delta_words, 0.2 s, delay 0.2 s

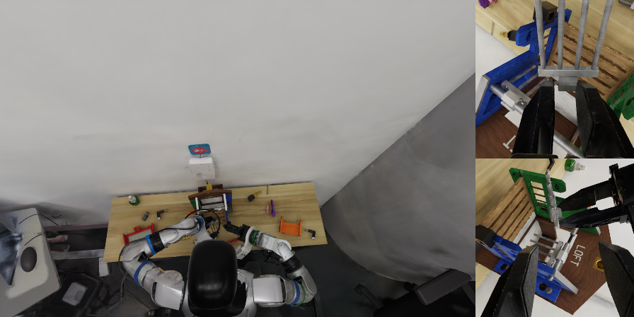R -15 999 182, -82 43 38, -46 -89 2, 44. L -88 1036 211, 41 84 34, -78 52 -35, 14. Camera 1205, 2 90 43, 100 -2 0

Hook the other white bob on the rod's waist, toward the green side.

R left 2 down 5 away 3 tipaway 8 ccw 5 tipright 6 open 1 L right 6 up 10 away 10 tipaway 2 ccw 1 tipright 2 close 14
